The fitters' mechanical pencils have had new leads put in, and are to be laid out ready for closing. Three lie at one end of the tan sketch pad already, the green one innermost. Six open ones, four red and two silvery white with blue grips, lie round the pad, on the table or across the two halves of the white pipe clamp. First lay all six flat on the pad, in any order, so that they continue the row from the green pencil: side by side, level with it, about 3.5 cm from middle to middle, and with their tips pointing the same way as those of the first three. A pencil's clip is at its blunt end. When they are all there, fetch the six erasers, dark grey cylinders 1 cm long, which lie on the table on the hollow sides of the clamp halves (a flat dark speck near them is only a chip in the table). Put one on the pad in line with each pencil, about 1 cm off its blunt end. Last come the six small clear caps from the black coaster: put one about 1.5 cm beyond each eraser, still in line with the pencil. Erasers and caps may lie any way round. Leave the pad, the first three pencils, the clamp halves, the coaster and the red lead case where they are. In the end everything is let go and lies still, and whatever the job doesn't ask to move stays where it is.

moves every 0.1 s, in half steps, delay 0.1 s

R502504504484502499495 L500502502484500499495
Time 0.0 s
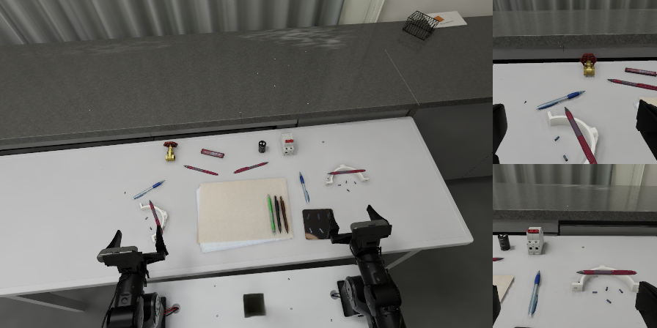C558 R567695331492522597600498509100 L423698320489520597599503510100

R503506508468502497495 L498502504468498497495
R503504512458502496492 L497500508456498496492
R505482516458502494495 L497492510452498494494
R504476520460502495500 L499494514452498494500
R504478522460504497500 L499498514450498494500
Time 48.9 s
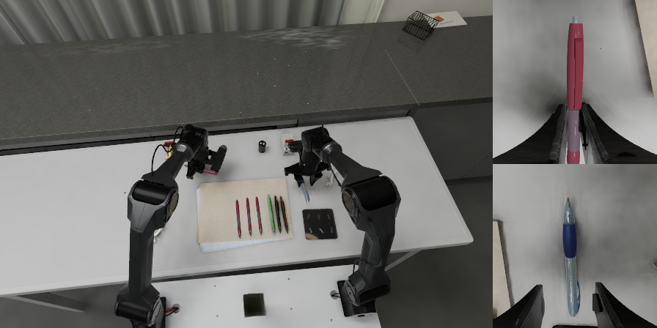C558 R545727367502599486599499511034 L454735387498600507469506405009

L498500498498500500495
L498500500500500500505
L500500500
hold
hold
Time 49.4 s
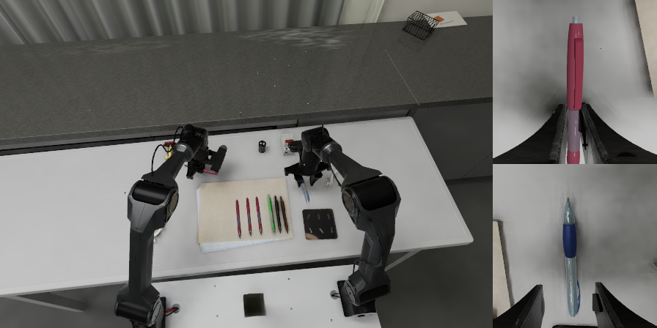C558 R545727367502599486599499511034 L454735387498600507469506405009

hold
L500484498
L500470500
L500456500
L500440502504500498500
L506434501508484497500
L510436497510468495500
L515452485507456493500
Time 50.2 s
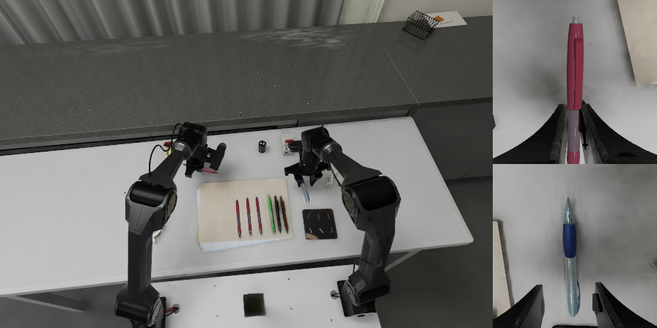C558 R545727367502599486599499511034 L454729386498600507475506403009

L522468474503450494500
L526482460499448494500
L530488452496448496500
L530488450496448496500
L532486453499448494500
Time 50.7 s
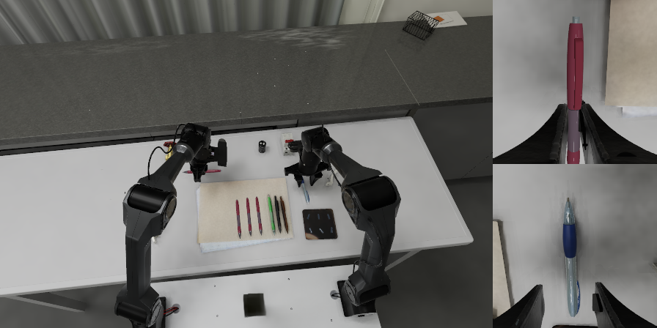C558 R545727367502599486599499511034 L458726378497600505508505400009

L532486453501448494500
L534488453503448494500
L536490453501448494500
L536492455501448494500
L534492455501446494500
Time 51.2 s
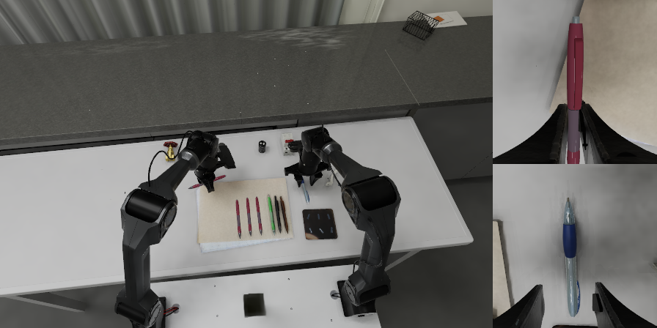C558 R545727367502599486599499511034 L463725368497600502538503408009

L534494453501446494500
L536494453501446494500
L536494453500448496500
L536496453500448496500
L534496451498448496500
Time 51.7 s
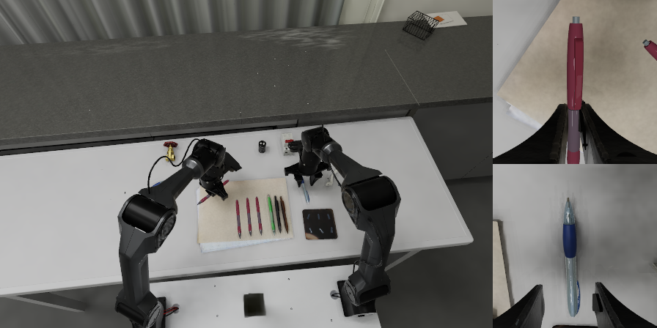C558 R545727367502599486599499511034 L469724358497600501568503427009

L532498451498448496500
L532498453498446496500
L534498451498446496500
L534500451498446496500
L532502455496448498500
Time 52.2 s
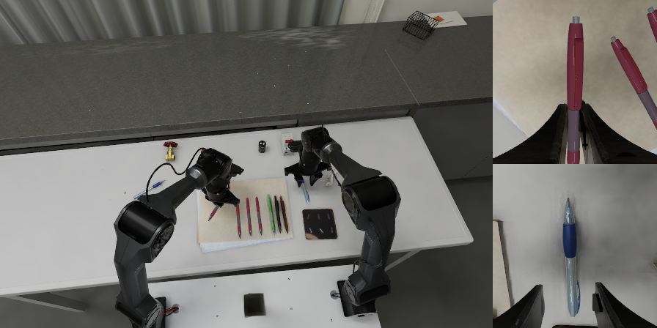C558 R545727367502599486599499511034 L475723348498600500589502454009

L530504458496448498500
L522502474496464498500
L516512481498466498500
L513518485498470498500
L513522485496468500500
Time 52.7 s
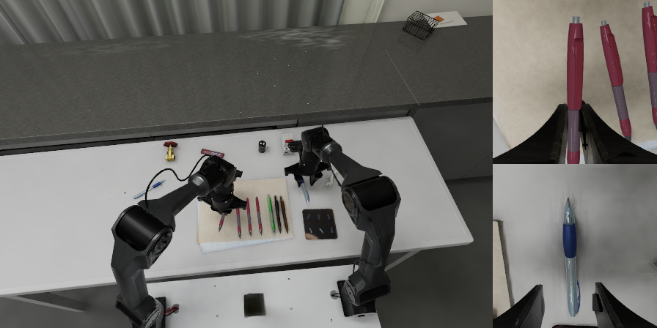C558 R545727367502599486599499511034 L478724342499600499598501480009

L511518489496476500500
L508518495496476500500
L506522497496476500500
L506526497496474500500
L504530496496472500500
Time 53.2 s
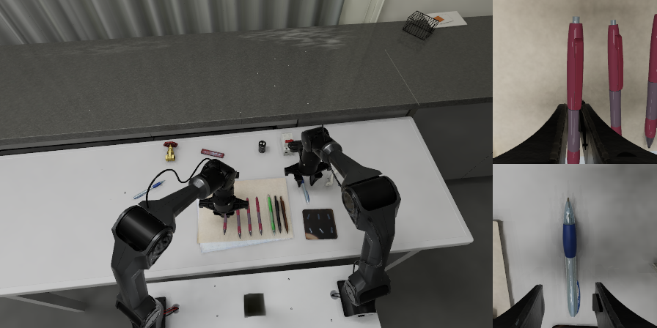C558 R545727367502599486599499511034 L479726341500600499600500496009

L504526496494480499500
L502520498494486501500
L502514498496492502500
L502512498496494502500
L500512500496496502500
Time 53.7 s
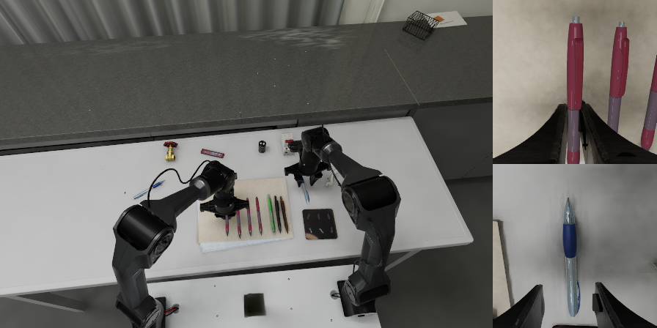C558 R545727367502599486599499511034 L480728341500600499600500505009

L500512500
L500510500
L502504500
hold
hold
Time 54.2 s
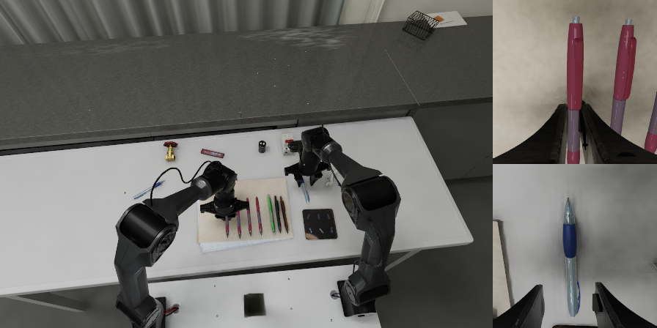C558 R545727367502599486599499511034 L480730340499600497600501506009

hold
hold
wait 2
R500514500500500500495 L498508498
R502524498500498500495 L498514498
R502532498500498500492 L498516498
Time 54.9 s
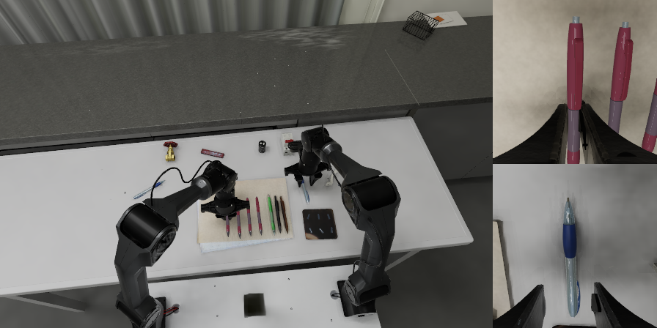C558 R545727366503599486599499512031 L480730340499600497600501507009

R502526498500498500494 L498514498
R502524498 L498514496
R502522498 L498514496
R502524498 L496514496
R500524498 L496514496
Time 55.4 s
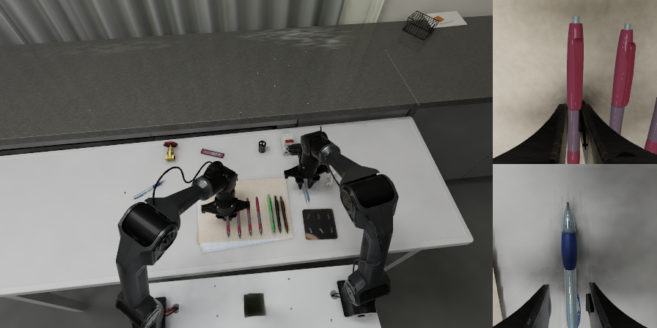C558 R545732367503599486599499512024 L480732341499600497600501507009

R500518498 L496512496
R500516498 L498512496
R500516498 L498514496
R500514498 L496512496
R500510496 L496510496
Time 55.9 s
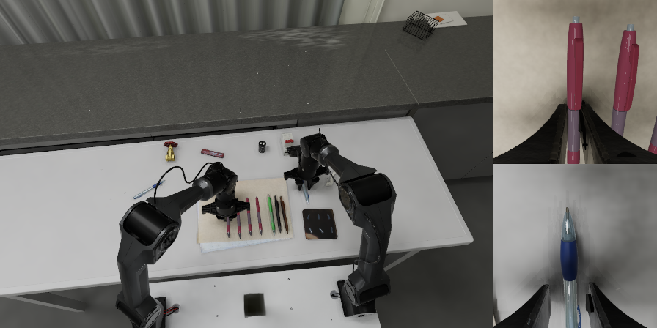C558 R545735367503599486599499512024 L480733341499600497600501507009

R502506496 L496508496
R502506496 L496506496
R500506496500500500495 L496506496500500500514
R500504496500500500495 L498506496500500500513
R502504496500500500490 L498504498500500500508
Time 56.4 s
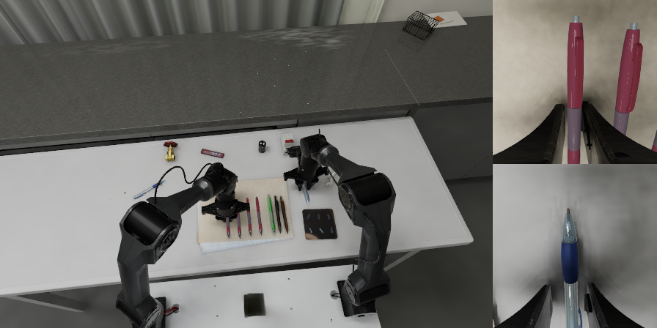C558 R545735367502599486599500512021 L480733340499600497600501507017

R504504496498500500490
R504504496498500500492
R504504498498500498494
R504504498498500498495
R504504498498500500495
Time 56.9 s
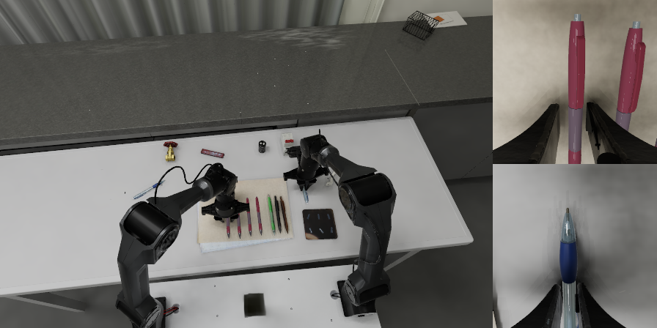C558 R545735367502599486599500512008 L480734340499600497600501507021

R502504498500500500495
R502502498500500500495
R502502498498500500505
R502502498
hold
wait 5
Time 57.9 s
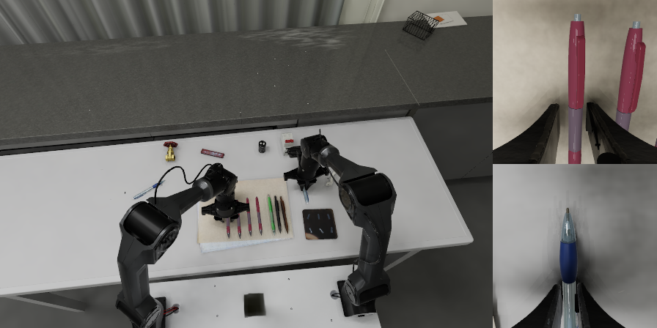C558 R545735367502599486599500512008 L480734340499600497600501507021

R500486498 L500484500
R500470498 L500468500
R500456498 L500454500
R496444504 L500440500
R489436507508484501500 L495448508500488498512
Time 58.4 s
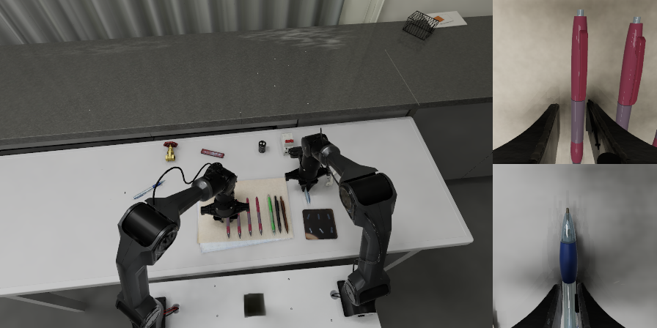C558 R546733365503598482599500512008 L480731340499600496600501507021

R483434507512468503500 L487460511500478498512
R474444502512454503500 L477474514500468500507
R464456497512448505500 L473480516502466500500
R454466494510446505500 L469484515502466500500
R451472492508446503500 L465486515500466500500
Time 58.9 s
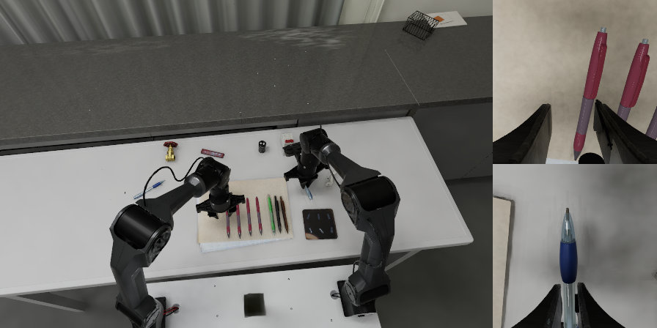C558 R543727365505599486593501537008 L476727342500600497597501525033

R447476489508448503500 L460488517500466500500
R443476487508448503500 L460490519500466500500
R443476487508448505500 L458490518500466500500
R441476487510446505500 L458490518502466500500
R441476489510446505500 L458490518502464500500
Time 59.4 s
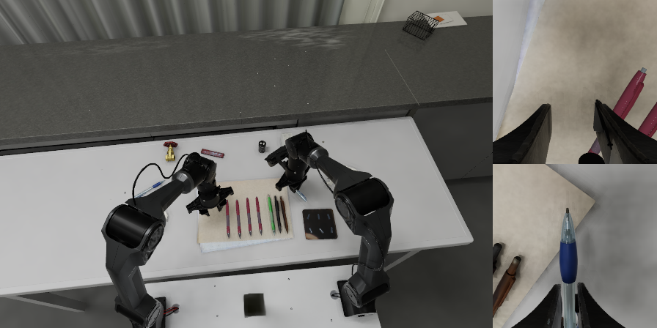C558 R534727361509599488574502567008 L467726346500600496588502547033

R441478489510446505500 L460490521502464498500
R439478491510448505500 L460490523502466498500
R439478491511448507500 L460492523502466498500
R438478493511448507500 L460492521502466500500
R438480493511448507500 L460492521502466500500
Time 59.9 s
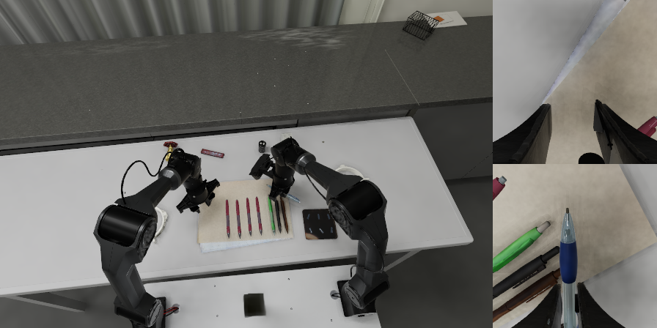C558 R526726358511599491550502587008 L459726349501600496576502565033

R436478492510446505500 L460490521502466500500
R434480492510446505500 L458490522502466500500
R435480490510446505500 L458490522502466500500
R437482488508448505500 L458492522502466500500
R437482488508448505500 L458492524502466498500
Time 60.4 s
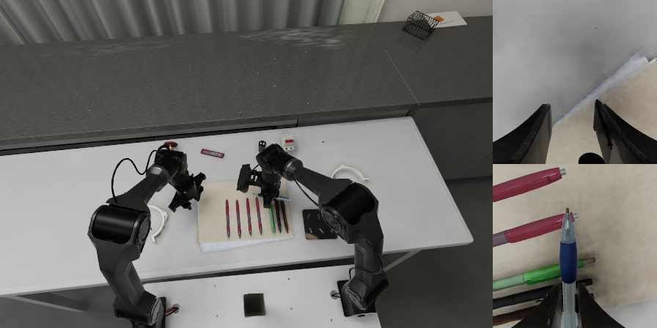C558 R516726355511599497516501599008 L451726352501600497559502581033

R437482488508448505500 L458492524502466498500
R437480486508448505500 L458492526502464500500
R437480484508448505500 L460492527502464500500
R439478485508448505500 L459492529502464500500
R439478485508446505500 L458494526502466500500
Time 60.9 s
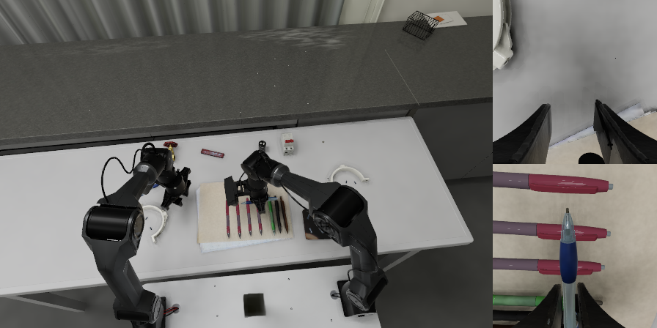C558 R505726351511599503478500598008 L441726357502600498535501594033

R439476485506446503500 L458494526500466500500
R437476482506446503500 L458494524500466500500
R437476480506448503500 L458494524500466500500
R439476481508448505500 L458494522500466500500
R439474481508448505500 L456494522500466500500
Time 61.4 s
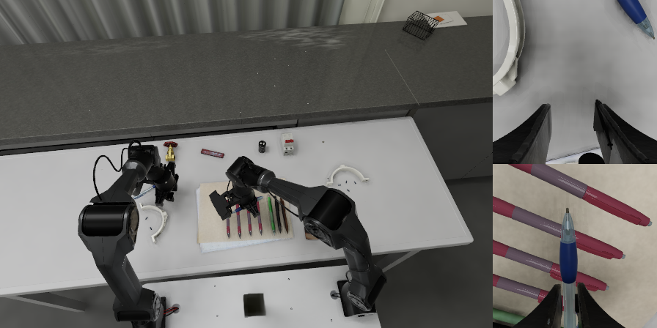C558 R494726348509599507445499584008 L432726361502600500512500599033

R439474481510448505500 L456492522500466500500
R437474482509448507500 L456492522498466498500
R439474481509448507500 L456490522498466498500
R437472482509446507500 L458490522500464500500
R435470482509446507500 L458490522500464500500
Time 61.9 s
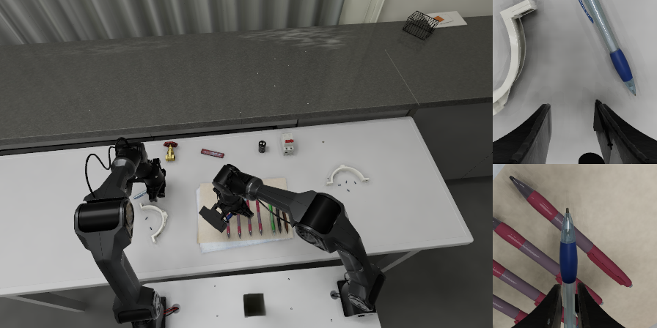C558 R486726345506599511422498563008 L424726364503600500491500600033

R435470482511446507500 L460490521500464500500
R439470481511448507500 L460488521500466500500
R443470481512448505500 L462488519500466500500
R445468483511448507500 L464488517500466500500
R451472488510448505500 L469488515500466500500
